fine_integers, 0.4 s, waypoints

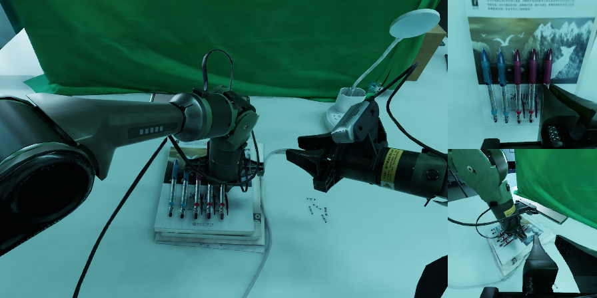R 336 -88 171, 58 72 -39, 78 -63 -1, 35. L 341 41 50, 15 1 -99, 1 -100 -1, 8. Camera 5 53 518, 68 -2 -73, 2 -100 4
33635,-8806,17095,-20642,-9753,-13573,3512,34078,4118,4982,-31192,-162,-2300,814

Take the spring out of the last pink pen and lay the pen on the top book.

33635,-8803,17076,-20641,-9730,-13576,3556,33974,4007,6021,-31180,-134,-2322,2314
